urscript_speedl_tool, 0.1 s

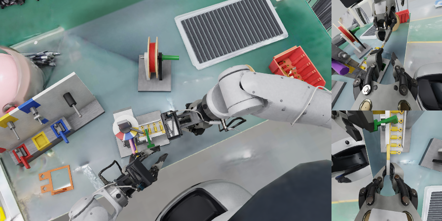R 51 804 165, -47 87 -14, -29 0 96, 9. L -15 794 85, 70 14 70, 65 26 -71, 20. Camera 891, 0 97 25, 100 0 0

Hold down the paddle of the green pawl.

speedl(in_tool([0.016, 0.001, 0.011, 0.00, 0.00, 0.00]), a=5) # right
rq_move(255) # right
speedl(in_tool([0.000, 0.000, 0.000, 0.00, 0.00, 0.00]), a=5) # left
rq_move(213) # left
